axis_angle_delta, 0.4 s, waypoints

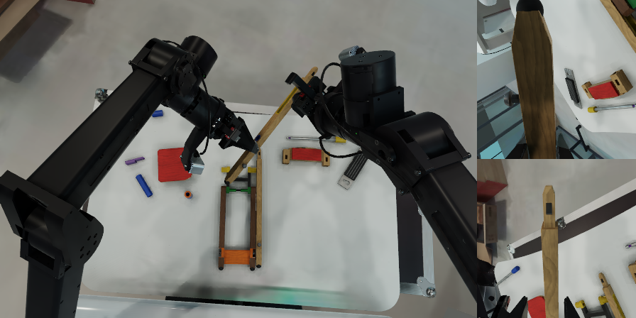R 452 -93 236, 50 36 -79, -35 -75 -56, 24. L 385 -9 177, -35 -75 -57, 51 36 -78, 18. Camera 226 3 759, 22 1 -98, 7 -100 0

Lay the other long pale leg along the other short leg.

right position: 1.6 1.1 -2.5; rotation: -0.70 -0.07 -0.71 0.7; gripper: 2.5
left position: 0.0 -0.2 0.5; rotation: -0.95 0.28 0.16 0.9; gripper: 0.0
